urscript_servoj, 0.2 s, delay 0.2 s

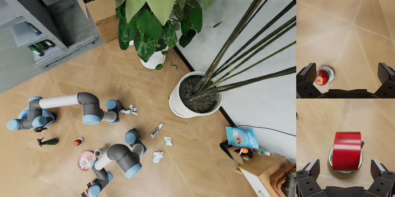R joints -352 -85 124 -164 -90 0, -542 -419 204, -57 -8 -82, -14 99 0, 72. L joints -23 -85 82 -87 -90 45, -539 288 365, 1 0 -100, 93 37 1, 85. Camera 222 -190 1437, 12 19 -97, 85 -53 0
servoj([-6.1394, -1.4767, 2.1571, -2.8587, -1.5674, -0.0006]) # right
rq_move(40) # right
servoj([-0.4040, -1.4809, 1.4350, -1.5191, -1.5721, 0.7868]) # left
rq_move(1) # left

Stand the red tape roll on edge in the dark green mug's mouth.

servoj([-6.1401, -1.6109, 2.1312, -2.6987, -1.5670, -0.0012]) # right
rq_move(0) # right
rq_move(0) # left
